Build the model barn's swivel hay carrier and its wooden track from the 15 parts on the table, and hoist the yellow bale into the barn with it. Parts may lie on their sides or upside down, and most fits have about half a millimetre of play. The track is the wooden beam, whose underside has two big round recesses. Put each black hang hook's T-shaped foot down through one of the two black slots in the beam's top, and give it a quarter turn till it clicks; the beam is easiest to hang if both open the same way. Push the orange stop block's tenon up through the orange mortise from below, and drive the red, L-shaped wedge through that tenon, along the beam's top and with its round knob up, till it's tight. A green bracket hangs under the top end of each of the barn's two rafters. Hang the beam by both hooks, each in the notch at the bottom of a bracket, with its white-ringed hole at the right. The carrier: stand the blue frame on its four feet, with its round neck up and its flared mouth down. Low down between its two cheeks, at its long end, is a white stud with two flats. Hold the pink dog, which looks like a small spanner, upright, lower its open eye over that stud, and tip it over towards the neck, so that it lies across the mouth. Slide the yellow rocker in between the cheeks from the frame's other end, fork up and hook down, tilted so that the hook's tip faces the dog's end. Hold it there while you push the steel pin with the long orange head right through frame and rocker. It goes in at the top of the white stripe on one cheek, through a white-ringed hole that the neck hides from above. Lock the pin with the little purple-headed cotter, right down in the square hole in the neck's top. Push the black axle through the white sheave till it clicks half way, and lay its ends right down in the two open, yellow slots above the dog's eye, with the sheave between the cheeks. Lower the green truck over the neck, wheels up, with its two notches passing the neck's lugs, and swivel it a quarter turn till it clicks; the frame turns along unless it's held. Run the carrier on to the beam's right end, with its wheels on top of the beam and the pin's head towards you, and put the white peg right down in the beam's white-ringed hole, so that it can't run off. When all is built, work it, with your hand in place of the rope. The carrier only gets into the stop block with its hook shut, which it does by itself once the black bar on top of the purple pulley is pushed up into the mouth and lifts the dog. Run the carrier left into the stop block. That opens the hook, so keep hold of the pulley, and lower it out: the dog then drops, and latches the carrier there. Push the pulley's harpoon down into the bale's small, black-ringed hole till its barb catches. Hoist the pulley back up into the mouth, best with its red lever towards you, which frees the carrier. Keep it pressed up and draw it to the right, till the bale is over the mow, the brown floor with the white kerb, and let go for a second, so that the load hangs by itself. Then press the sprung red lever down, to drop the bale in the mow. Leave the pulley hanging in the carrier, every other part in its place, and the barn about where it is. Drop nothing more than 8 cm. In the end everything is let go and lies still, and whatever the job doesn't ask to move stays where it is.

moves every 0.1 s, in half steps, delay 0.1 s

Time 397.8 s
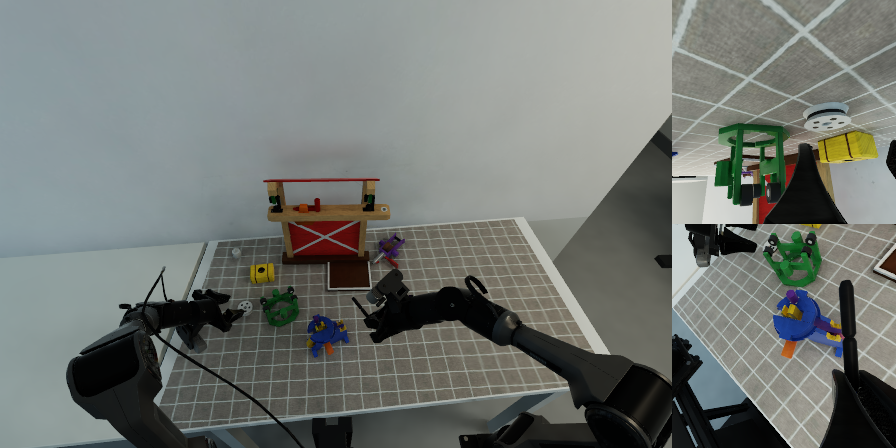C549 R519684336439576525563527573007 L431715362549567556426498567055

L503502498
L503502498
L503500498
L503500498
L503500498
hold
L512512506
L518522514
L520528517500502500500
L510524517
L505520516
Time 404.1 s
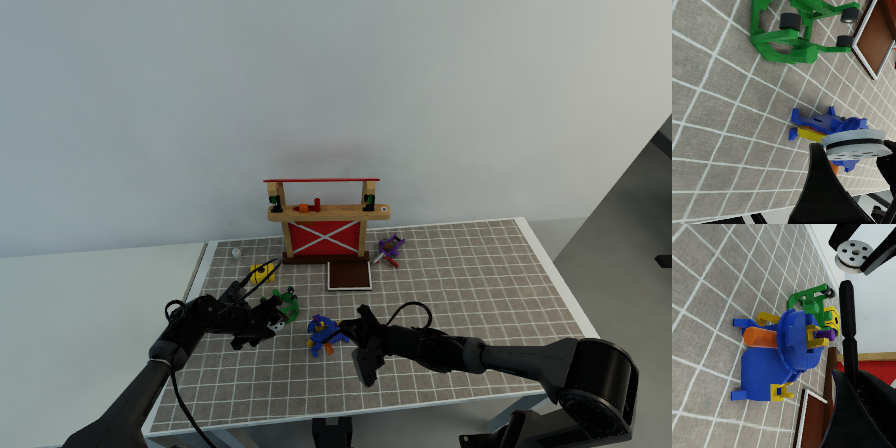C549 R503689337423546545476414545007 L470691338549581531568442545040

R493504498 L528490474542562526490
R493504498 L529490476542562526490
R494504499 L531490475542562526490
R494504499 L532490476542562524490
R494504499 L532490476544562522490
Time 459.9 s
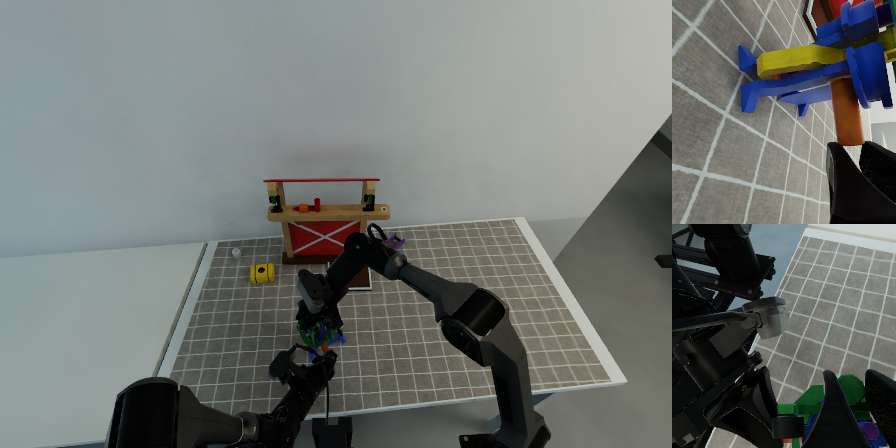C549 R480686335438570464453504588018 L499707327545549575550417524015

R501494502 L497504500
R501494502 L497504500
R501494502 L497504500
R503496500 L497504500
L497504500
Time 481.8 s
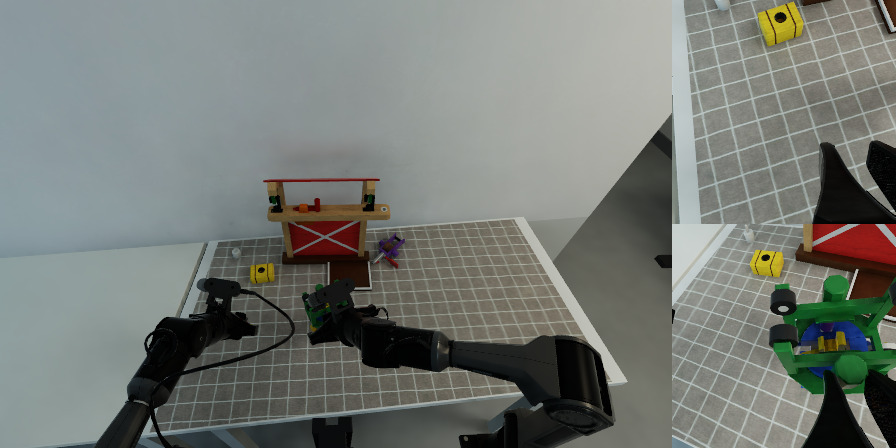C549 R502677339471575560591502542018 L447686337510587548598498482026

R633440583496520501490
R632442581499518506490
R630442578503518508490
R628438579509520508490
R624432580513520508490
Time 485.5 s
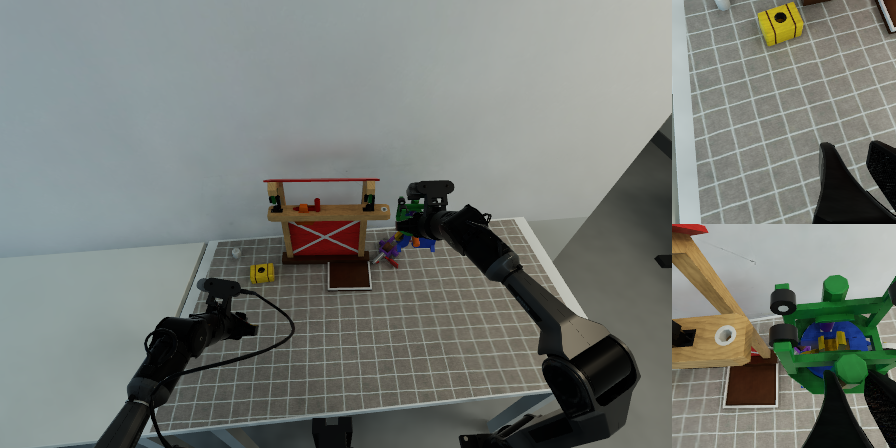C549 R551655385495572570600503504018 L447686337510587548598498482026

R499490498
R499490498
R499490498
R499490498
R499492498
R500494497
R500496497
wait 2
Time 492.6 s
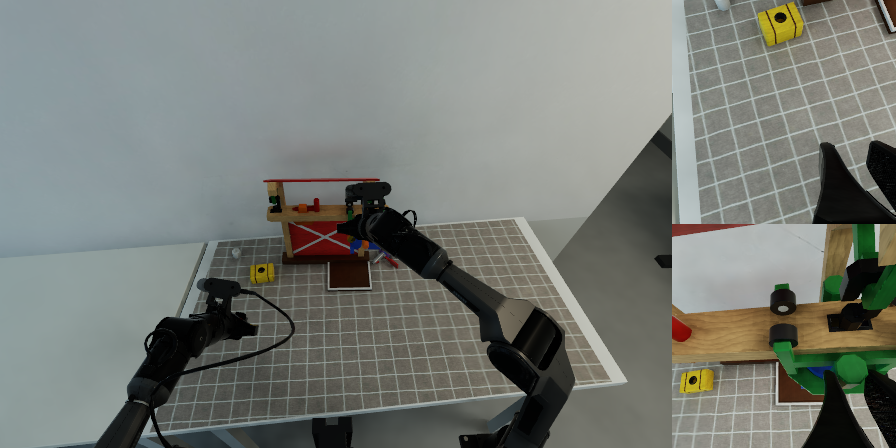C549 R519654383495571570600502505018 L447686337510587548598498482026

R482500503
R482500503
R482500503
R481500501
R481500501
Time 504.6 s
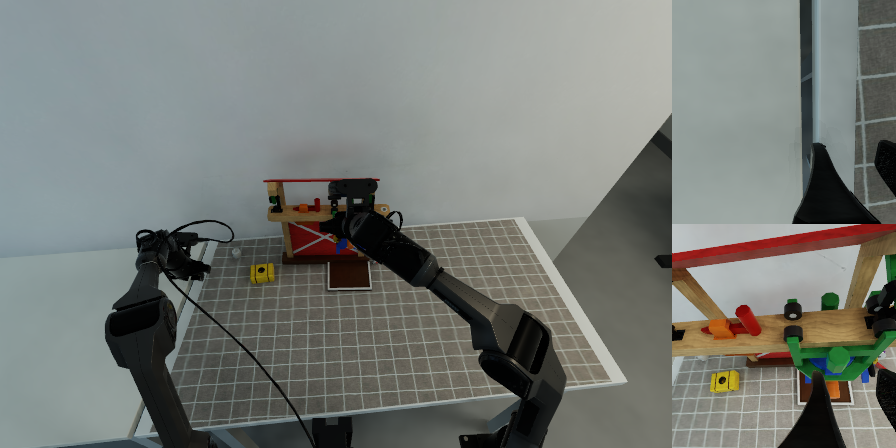C549 R510645377492566574600505506032 L398719386502598520600498497038

R507526492491502494500 L505520506
R507526492491502494500 L505520506
R507526492491502494500 L506520505
R507526492489502496500 L506518505
R507524492491502494500 L505514504
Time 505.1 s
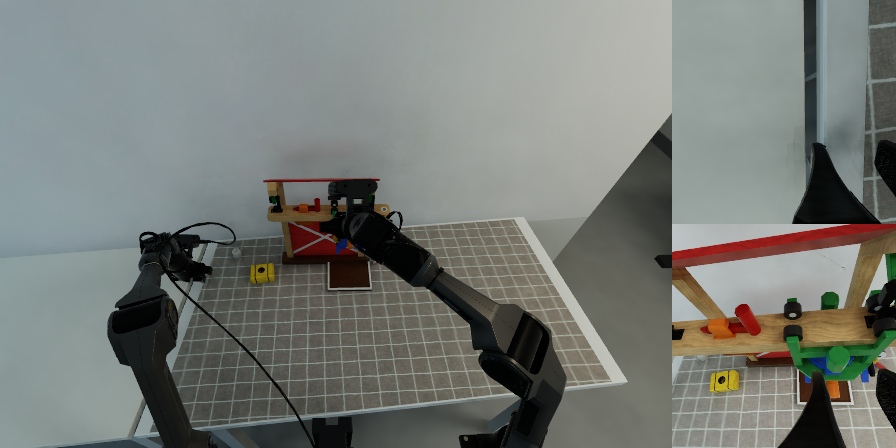C549 R510645377492567574600505506032 L398722387502598520600499497038

R505520494492502496500 L505508504
R506518495492502496500 L505504504502502499463
R505518496492502496500 L507502502502502499463
R504518495493502498500 L507502502500502500477
R502516496495502496500 L504502502
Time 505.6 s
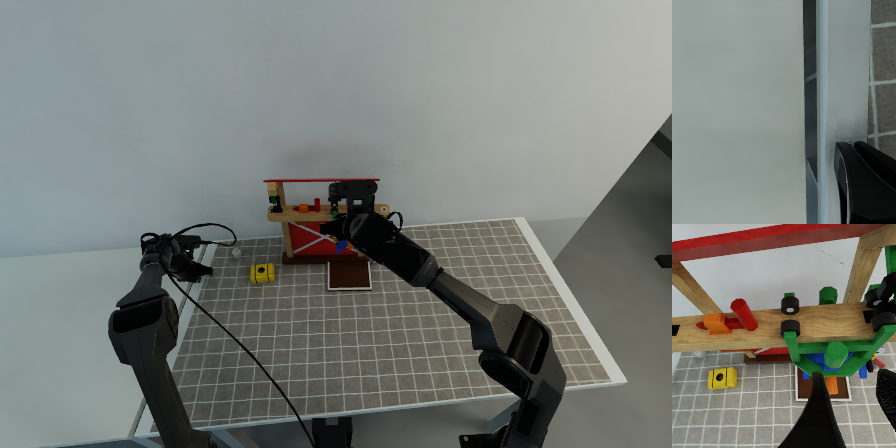C549 R510646376493568573600504506032 L398723387502598521600498497002

R503516498495502496500 L506502501
R503516498495502496500 L503502500
R503516498495502496500 L504502502
R503516498495502496500 L503502500
R503516498495502496500
R503516498495502496500
R503514498
R500512497
R499510498
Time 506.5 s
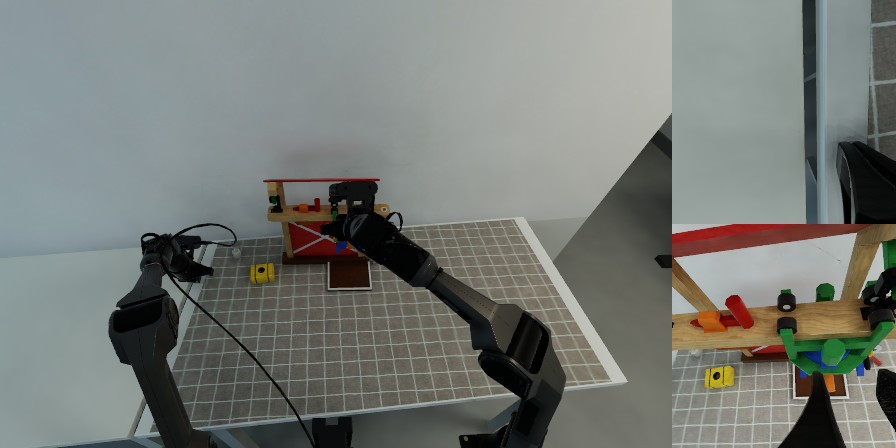C549 R511647376494569572600503505032 L398723387502598520600498497000

R499508498
R499506498
R499506498
R499506498
R499506498
R499506498
R497506500
R499506498
R499506498
R499504498
R499504498
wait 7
L500500500500500500540
L500500500500500500540
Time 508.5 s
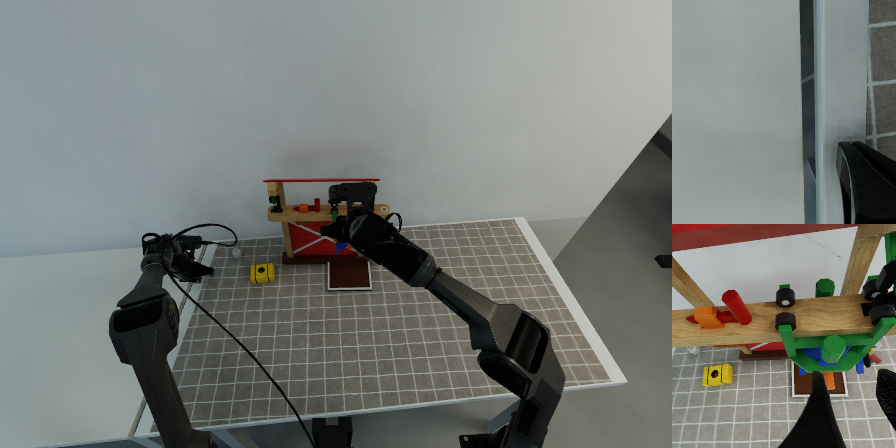C549 R511648376495569572600503505032 L398724388502598520600498496005

L497472492501498502529
L492444486501498502509
L494428482
L495420479
L496438488
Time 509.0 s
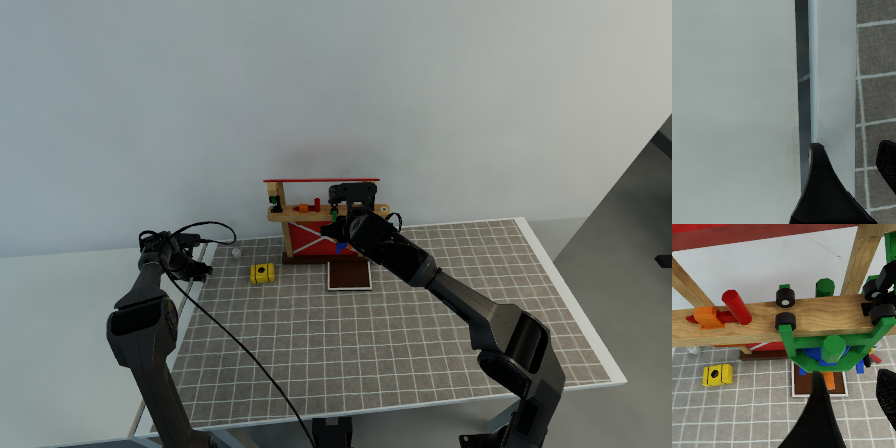C549 R511648376495569572600503505032 L399719386502598520600499496040

L495458494
L493474498
L493480498
L494480499
L494480499
L494480499
L494480499
L494480499
L494480499
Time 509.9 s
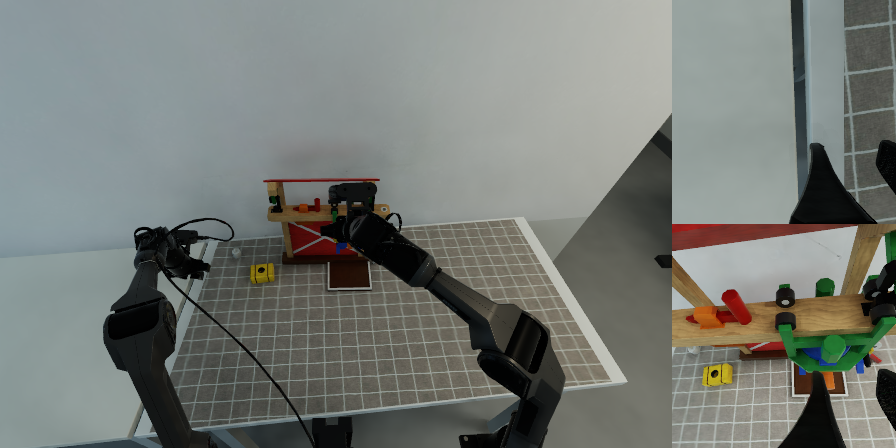C549 R511648376495569572600502505032 L399714385502598520600499495040

L494482499
L496486501
L498494501
hold
hold
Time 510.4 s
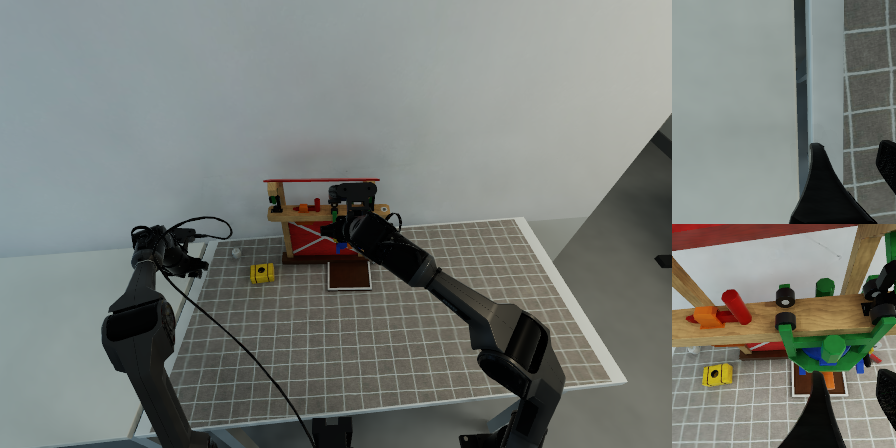C549 R511648376495569572600502505032 L398712385502598521600499496040

hold
L500516507
L503532510
L505542514500502497500
L502548513
L504548509
L504544509
L506540508
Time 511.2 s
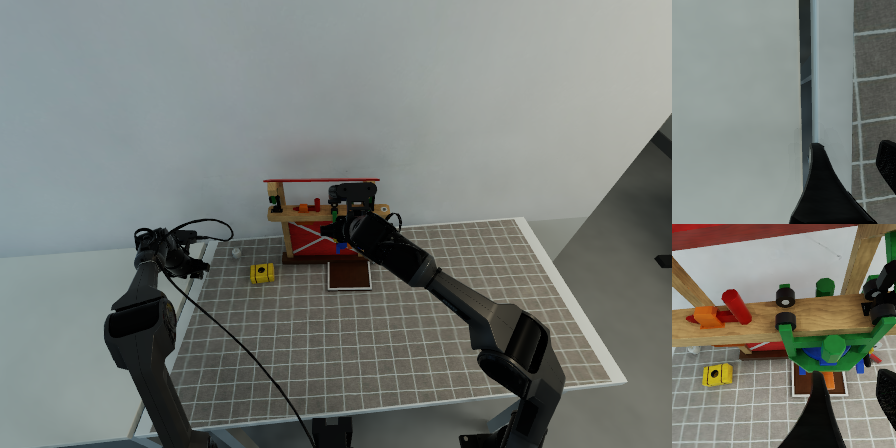C549 R511648376495569572600502505032 L397716386502598521600499497040

L506538505
L506538505
L506538505
L507536502
L507530502
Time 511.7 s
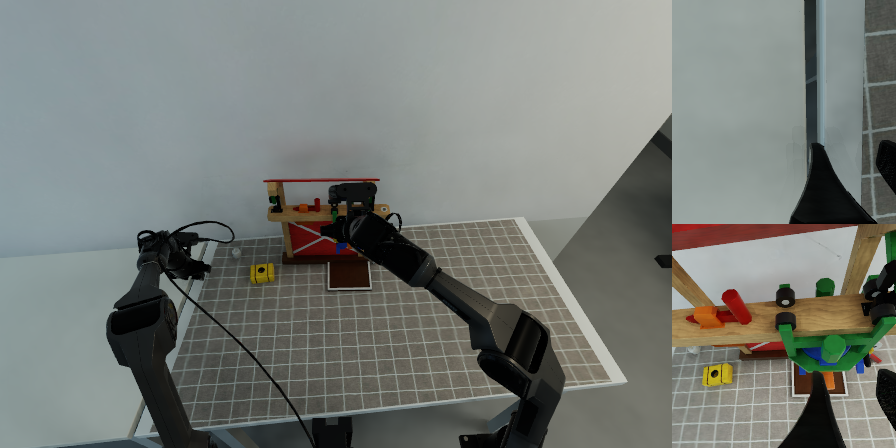C549 R511648376495569572600502505032 L397720388501598522600499497040

L507526500
L507522500499502498461
L507522500499502498461
L507522500499502498476
L509520498
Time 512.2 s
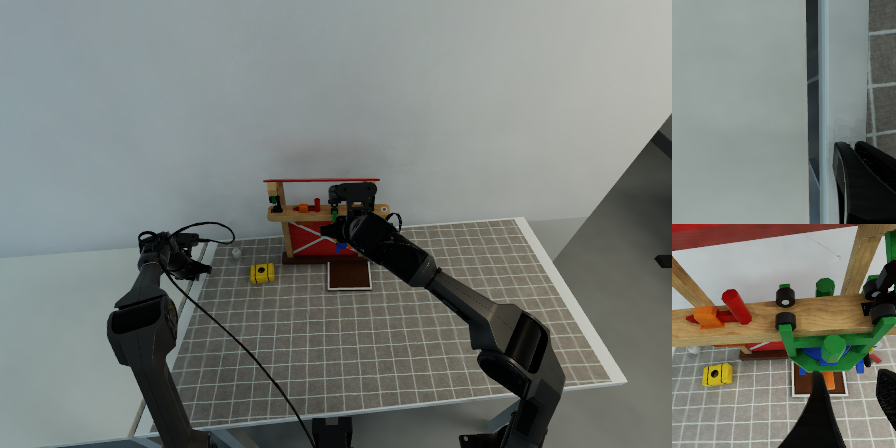C549 R511648376495570572600502505032 L397721388501598522600499497003

L509520498
L509520498
L507520500
L507518500
L507516500
L507516500
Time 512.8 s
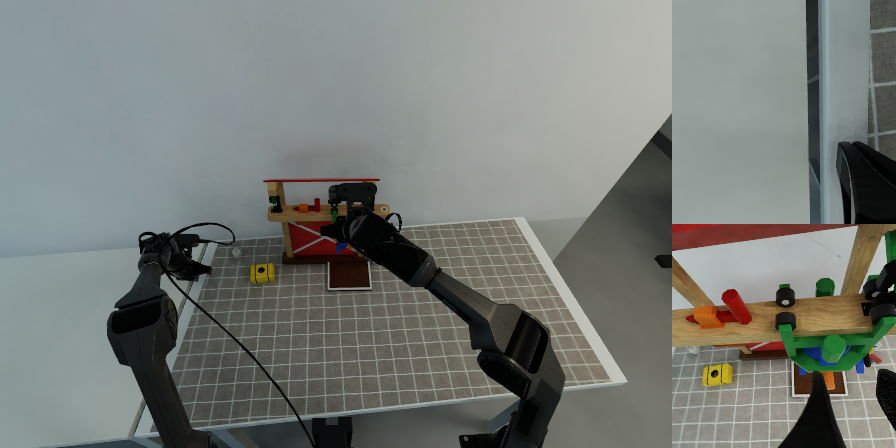C549 R511648376495570572600502505032 L397722388501598522600499497000

L507516500
L507516500
L509516498
L507514500
L507512500
L506510501
L506508501
L506508501
L506508501
L506508501
L504506499
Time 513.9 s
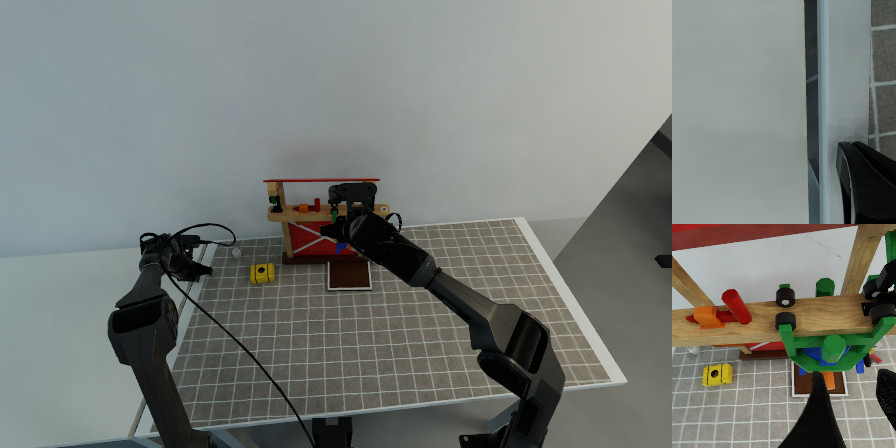C549 R511648376495570572600502505032 L397723388502598521600499496000

L503504500
hold
hold
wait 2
L500500500500500500540
L500500500500500500540
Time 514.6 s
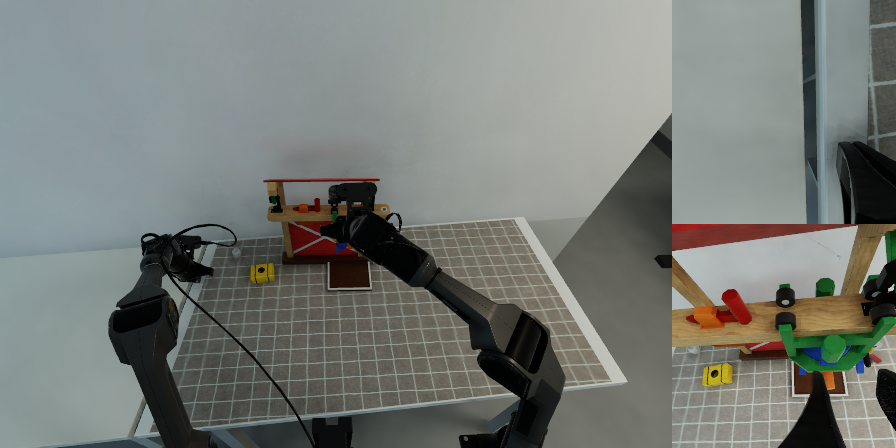C549 R511648376495570572600502505032 L398724388502598521600498496006

L495472494500498500529
L492446486500496500509
L493428480
L491416482
L491434487
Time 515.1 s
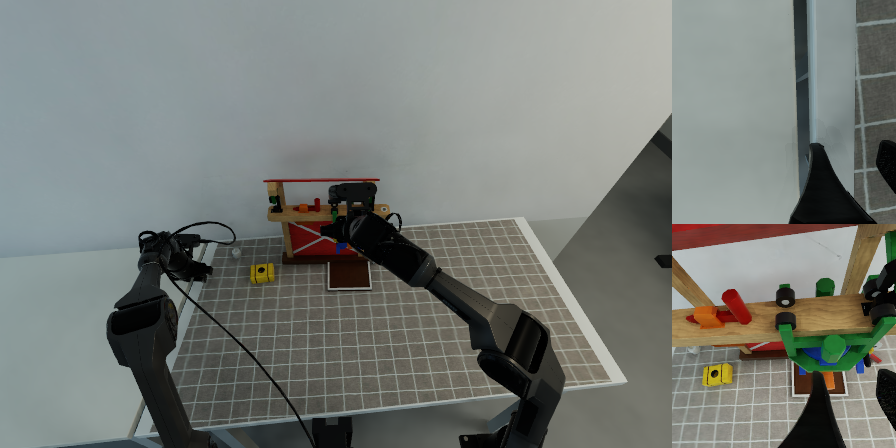C549 R511648376495570572600502505032 L399719386503598520600498496040

L488458491
L490476493
L489482496
L489482496
L489482496
L489482496
L489482496
L490482497
L490484497
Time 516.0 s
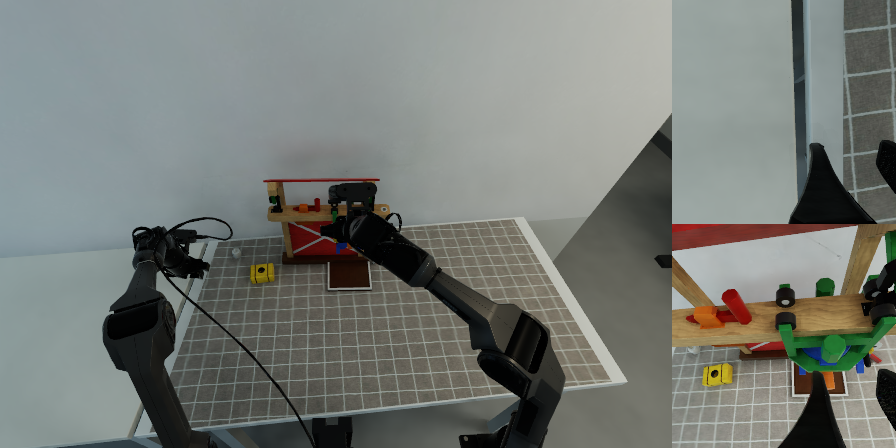C549 R511648376495570572600502505032 L398714385503598520600498496040

L494488499
L497490500
L497492500
L497492500
L497492500
L497492500
L497492500
L497492500
L497492500
L497494500
L497496500
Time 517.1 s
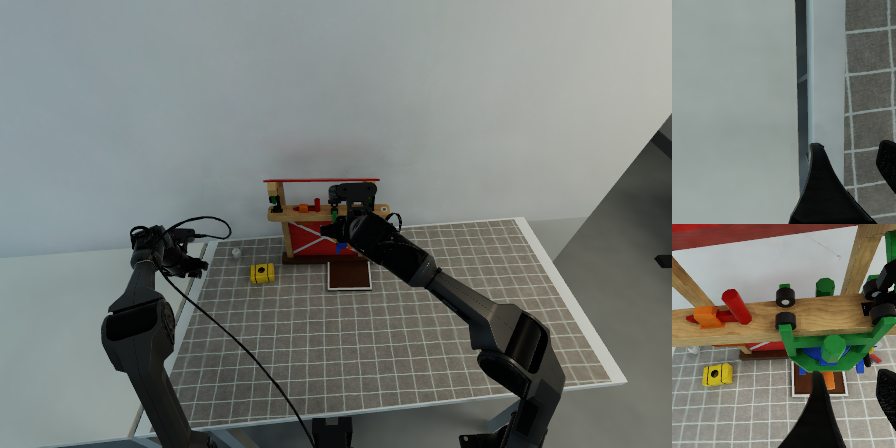C549 R511648376495570572600502505032 L398713385503598521600498497040

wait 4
L502518506
L504532509500502500500
L505542514
L507550512
L506552508
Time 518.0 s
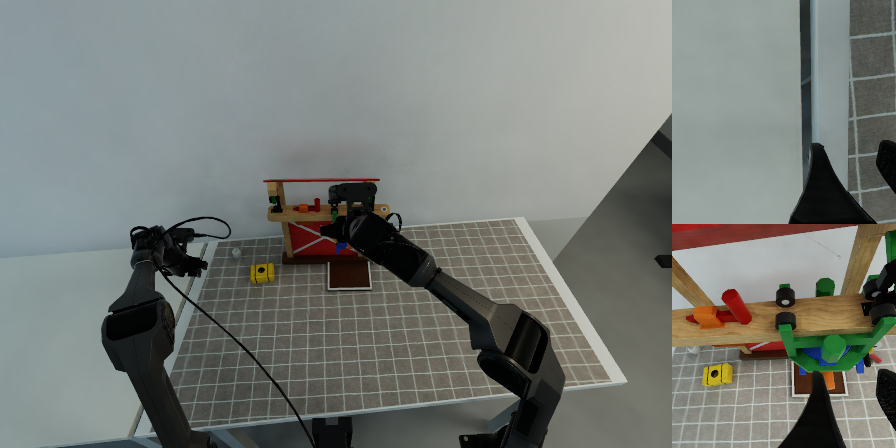C549 R511648376495570572600502505032 L397714386502598522600499497040

L508548507
L509544506
L509542506
L509540506
L511542504
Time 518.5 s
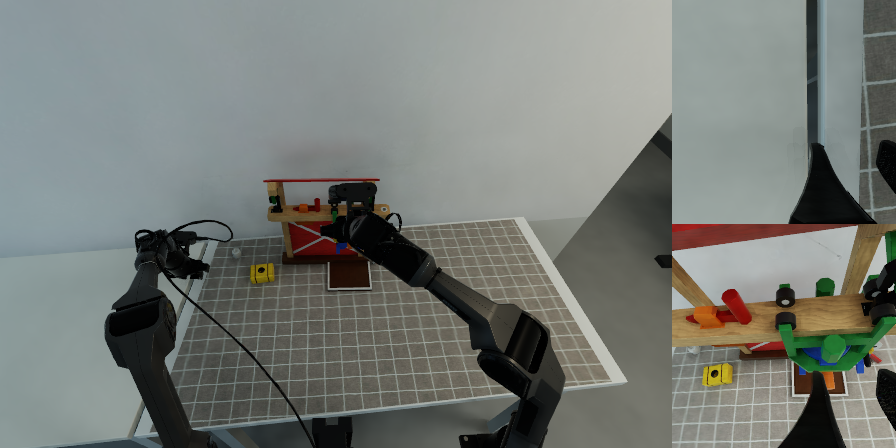C549 R511648376495570572600502505032 L396718387501598522600499498040

L511538504
L511534502
L510528500
L510524500496502498461
L510524500496502498461
